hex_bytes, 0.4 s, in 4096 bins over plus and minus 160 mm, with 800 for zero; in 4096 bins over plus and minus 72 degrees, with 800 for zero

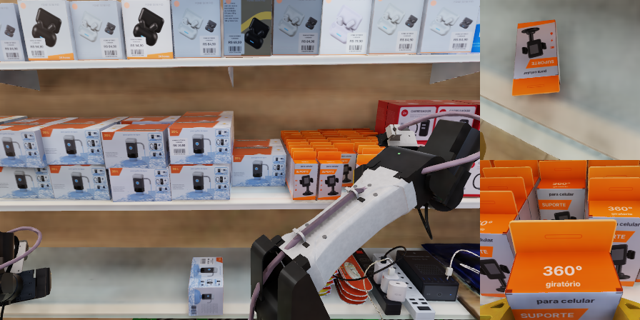R 273 201 594, -10 21 97, 99 3 10, 48. L -529 479 619, -37 56 74, 91 7 41, 86. Camera 577, 0 26 96, 100 0 0

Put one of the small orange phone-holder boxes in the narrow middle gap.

80E7E88098047FD801F207DB7129AD84179F7C313C
